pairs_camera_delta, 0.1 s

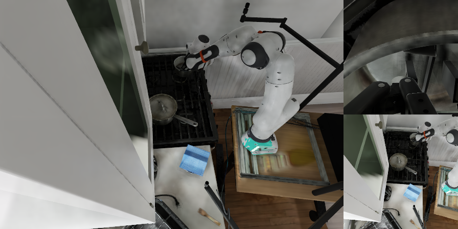R 85 -339 1448, -30 30 91, -54 73 -42, 31. Camera 1129, 0 -51 -86

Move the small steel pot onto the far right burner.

position x=+0 y=-13 z=-24 rotation rx=-0.1 ry=+0.0 rz=-0.1 grip=+1
